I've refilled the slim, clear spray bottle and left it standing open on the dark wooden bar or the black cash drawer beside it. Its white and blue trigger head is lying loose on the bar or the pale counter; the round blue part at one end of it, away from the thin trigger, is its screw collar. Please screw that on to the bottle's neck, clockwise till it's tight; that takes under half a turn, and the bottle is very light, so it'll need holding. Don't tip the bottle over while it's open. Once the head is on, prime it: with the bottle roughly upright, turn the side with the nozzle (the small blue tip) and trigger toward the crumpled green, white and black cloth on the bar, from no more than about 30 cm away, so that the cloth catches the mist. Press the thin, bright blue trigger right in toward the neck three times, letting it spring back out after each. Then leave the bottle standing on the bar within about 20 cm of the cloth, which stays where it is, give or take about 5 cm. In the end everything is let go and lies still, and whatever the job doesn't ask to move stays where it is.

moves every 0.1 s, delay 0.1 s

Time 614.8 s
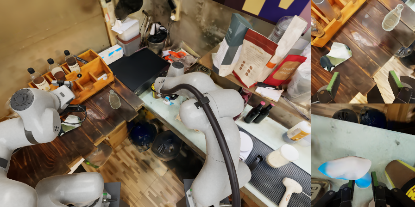C556 R524752432488599503416488553029e553628330 L405683363497589546600503502086e425638215

R482449488490505504490
R477451485489505505490
R468456483487506506490
R464459484487507507490
R459464483486507508490
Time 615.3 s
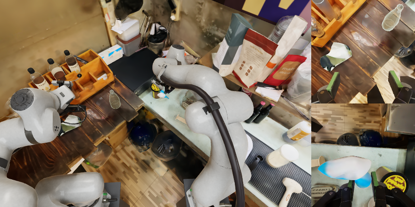C556 R512727425478597486423492563029e556623324 L405683363497589546600503502086e425638215

R457467483486508509490
R461476486489507508490
R467482490491505506490
R471485490492505506490
R480489494494503504490
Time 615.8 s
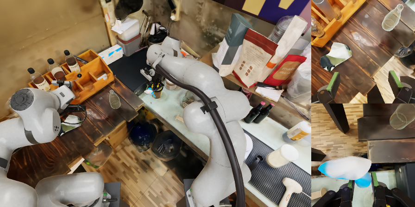C556 R492713417463588471432495573029e554624325 L405683363497589546600503502086e425638215

R480490494495503504490
R474490493494504505490
R465487492493505506490
R480493495495503503490
R480494496495503504490e501504506
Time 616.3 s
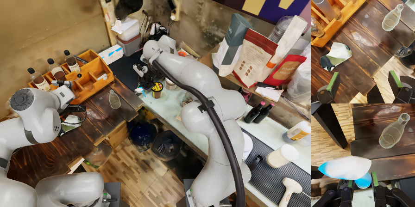C556 R479707413453581465437497578029e552625327 L405683363497589546600503502086e425638215

R473493495494504505490
R474494496496503505490
R475497498497503503490
R475497497496504504490
R473497497496503504490
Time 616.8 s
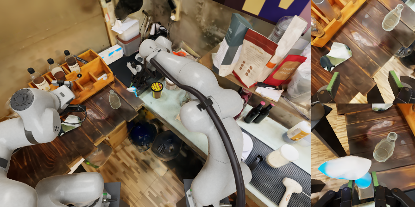C556 R467704411445574462442498582029e551627329 L405683363497589546600503502086e425638215

R476500498496503503490
R487500500498502502490
R490500500499501502490
R489500499498501502490
R490500498
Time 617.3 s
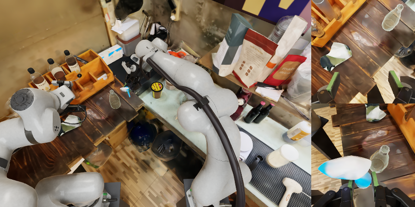C556 R458703410440569461445499584029e549629331 L405683363497589546600503502086e425638215

R491502500
R492500500499501501490
R492500500
R493502500
R493501500499501501490
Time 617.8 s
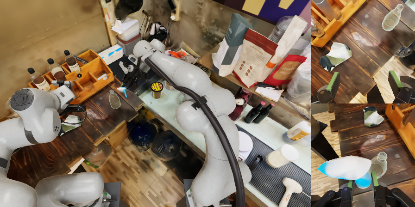C556 R454703410438567460446500584029e548630332 L405683363497589546600503502086e425638215

R493500500
R495502500
R495501500499501500490
R495501500
R497501501
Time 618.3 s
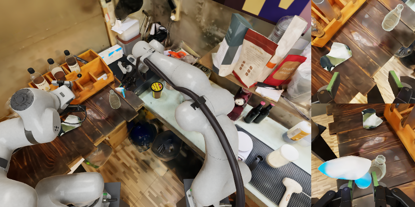C556 R451703410436566460448501585029e548631332 L405683363497589546600503502086e425638215

hold
hold
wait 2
R490502501
R479503502
R474504503
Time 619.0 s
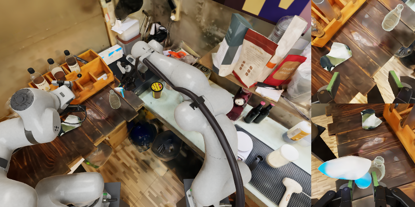C556 R448703410436566460448501585029e547632333 L405683363497589546600503502086e425638215

R478504504
R491501504
R492500503
R490501501
R490501501
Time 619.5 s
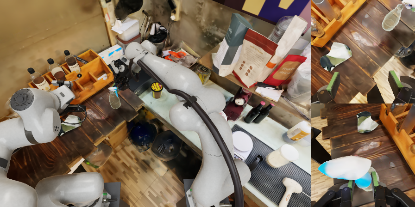C556 R440704411436566460448501585029e543636336 L405683363497589546600503502086e425638215

R492502501
R495501502
R494502501
R494503501
R494503501
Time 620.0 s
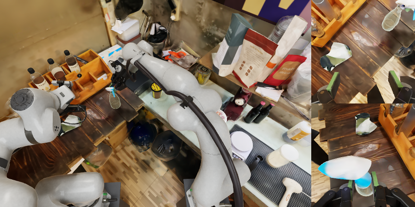C556 R436705412436566460448501585029e541639337 L405683363497589546600503502086e425638215

R496502501
R497504501
R499505501
R499503501
hold
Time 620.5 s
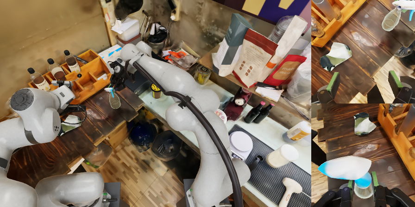C556 R434707412436566460448501585029e540640338 L405683363497589546600503502086e425638215

hold
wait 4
R501503500
R502505501
R502507501
R501507501
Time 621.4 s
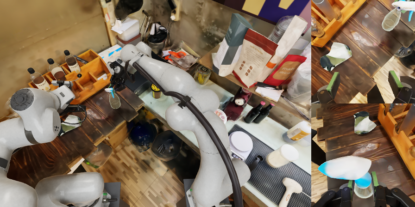C556 R434708412437566460448501585029e539641338 L405683363497589546600503502086e425638215

R500505500
R500505500
R500506500
R500506500
R500507500
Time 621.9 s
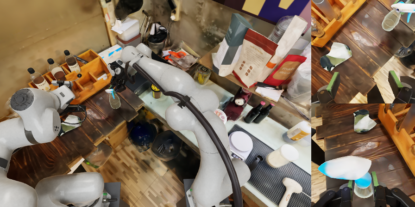C556 R434710412436566460448501585029e539641339 L405683363497589546600503502086e425638215

R500500500
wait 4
R500501500500500500521
R500501500500500500521
R500501500500500500521 L508503511497494500500
R500500500500500500513 L515505522493489499500
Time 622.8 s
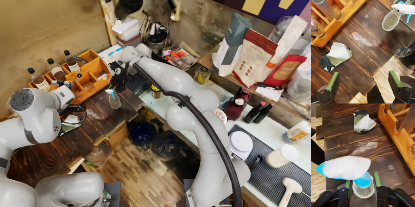C556 R434711412436566460448501585041e540641339 L405683363497589545600502503086e426636217

R510491506499503502505 L521506533490486499500
R520482511498507504500 L519504534491486499500
R520482509498506504500 L512502520495490500500
R517492503498508505500 L513503518494490499500
R512501501497512507500 L515504522493487497500
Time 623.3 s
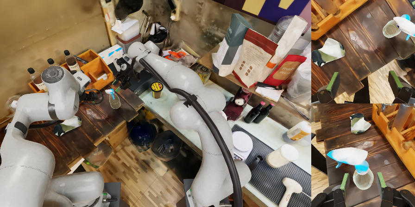C556 R441705416431563464455501589050e544637337 L413686376490594532597503524086e429621236

R513502502498511506500 L514504523494491498500
R512505497498510507535 L515504525494491498500
R504512495498512508535 L514503521494487497500
R504516494499510506532 L515503520494491498500
R506515493499511507523 L515505525494491497500
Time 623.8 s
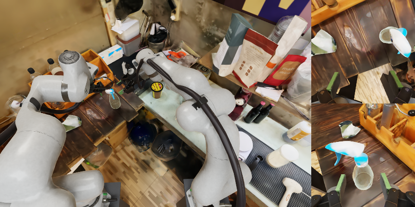C556 R446710416418553477474501596067e549630331 L421689387489598519591502542086e430614253

R503513494498514509514 L513504523494487496500
R507526490499517511505 L519503526493488496472
R507525490500516510500 L518504526493490496472
R505517494501515509500 L511503519495491497474
R505517493501513508500 L510501515496492497484
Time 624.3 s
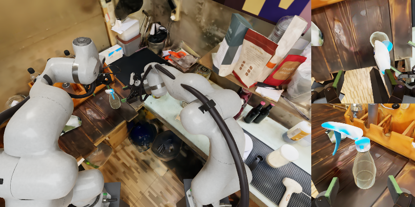C556 R449720413408539498499501600085e551626327 L429692399494600507581501559069e428611274

R503509496501508505500 L507501509498495499493
R502507498501507504500 L505501509498496499500
R501505499500507504500 L505501508498496499500
R502507497500506504500 L505501507498497499500
R503507497501505503500 L504502507499497499500
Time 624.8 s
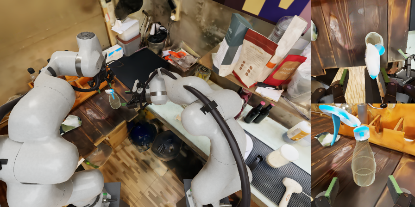C556 R450725411406532512513501599085e551625326 L433692403496600502575501566057e426611282

R502503500501505504500 L503501506499497499500
R501506497501504503500 L504501506
R501506497501503503500 L504502506498498498500
R501504500501504503500 L503501506499497499500
R502504500501504502500 L503500504
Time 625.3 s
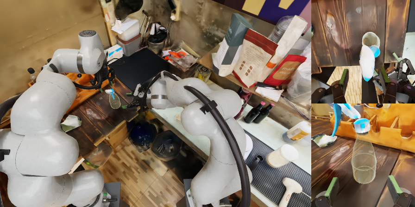C556 R451728410406527519520501598085e551625326 L435693406498600500572501569057e425611286

R501503499500503502500 L503501504499498499500
R501502500500503502500 L503501504
R501502499501502502500 L502501504
L501500502
hold
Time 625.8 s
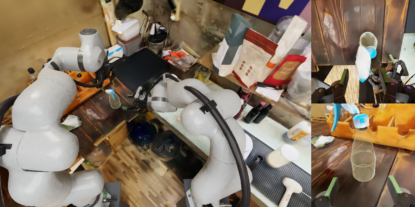C556 R452730409406525523524500597085e551626327 L436693408500600499571501571057e424611289

hold
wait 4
R490503503 L500507499502499499500
R480505505 L500515499505500498500
R474508507 L501519498506500497500
R476507507 L501517498505500498500
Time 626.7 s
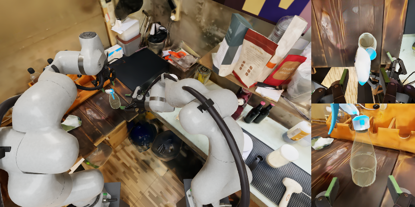C556 R447731410406523523524500597085e549628329 L436697408501600503570497571057e425611287

R482504506 L501513500503500498500
R485504505 L501512501
R486504504 L501512501502501499500
R488504504e488506500 L501510502
R493503503e489503498 L501507501
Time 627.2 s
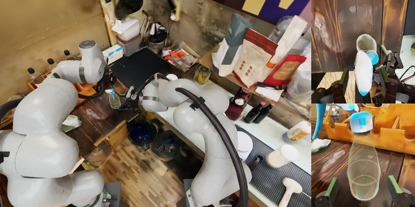C556 R438733413406524524524500597085e545632332 L436703408503600508570493571057e425611285

R494502502 L500505500
R494501503 L501505501
R495502503 L501505501
R494503501 L501506502
R494501501 L501505502
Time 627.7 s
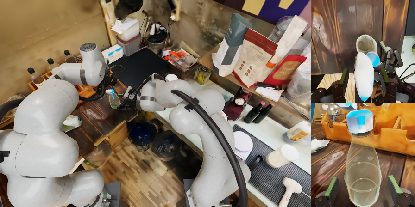C556 R435734414406524524524500597085e542634332 L436705408503600508571493570057e425611285

R494501503500501499460 L501506502
R494502502499501499460 L501506502
R496502501499500500460 L500504501500500500460
R498500501500500500460e493501496 L500503501500500500460
R501501501500500500460e493500495 L500501501500500500460
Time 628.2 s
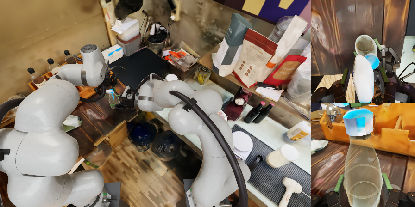C556 R433734414406524524525501597064e540635333 L436707408503600508571493570050e425611286

R500501499500500499460 L500501501500500500460
R500501498500500499460 L500501501500500500464
R500501498500499499460 L500501501500500500465
L500501501500500500465
L500501501500500500465
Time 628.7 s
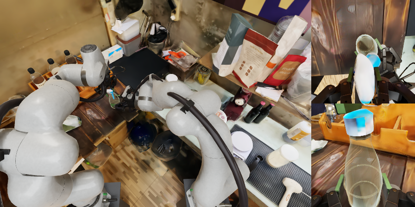C556 R433734415406524524525501597064e539635331 L436707408503600508571493570035e425611286

hold
hold
L500500501496500501490
L500500500492500502490
L498501501493508502490
L497503501498516501490
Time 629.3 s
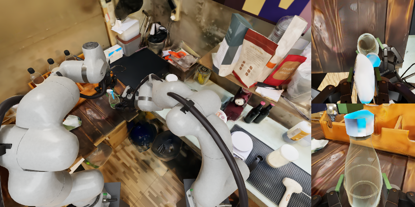C556 R433734414406525524525501597064e539635331 L436707408501600501572498569035e424611289

L496505500501520499490
L496505500501520499490
L496505501500520499490
L496506501499520500490
L496506502499519500490
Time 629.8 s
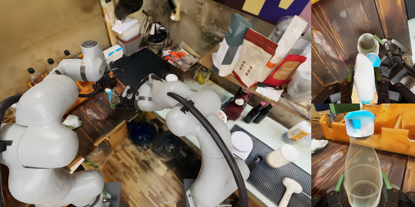C556 R433734414406525524525501597064e539635331 L434707408501600501592499539035e423612291

L496506502499519500490
L496505502500520499490
L496505503500520499490
L497505503499520500490
L497505503499520500490
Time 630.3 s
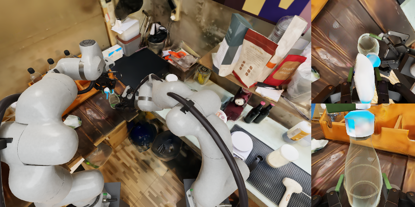C556 R433735414406525524525501597064e539635331 L432707409501600500600499504035e422612293

L497505503499520500490
L497505503500519500490
L497504504500519500490
L498503504500520500490
L498503505499520499490
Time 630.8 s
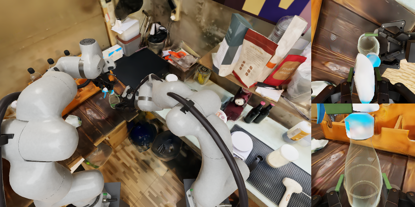C556 R433734414406525524525501597063e539635331 L431708411501600500595499468035e422612295

L498503505499519500490
L498504505500519500490
L499504505501520500490
L499504505500520500490
L499504505500520500490
